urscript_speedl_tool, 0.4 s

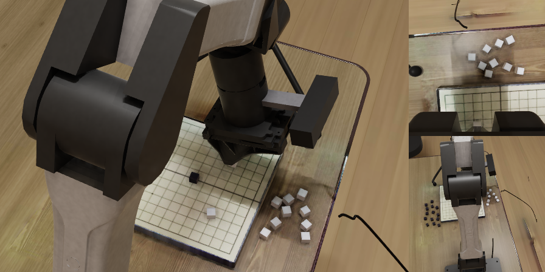R 33 657 466, 21 97 -14, -43 -4 -90, 8. Camera 697, 0 80 60, 100 0 0

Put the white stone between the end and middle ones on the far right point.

speedl(in_tool([0.000, 0.001, 0.000, 0.00, 0.00, 0.00]), a=5)
rq_move(244)
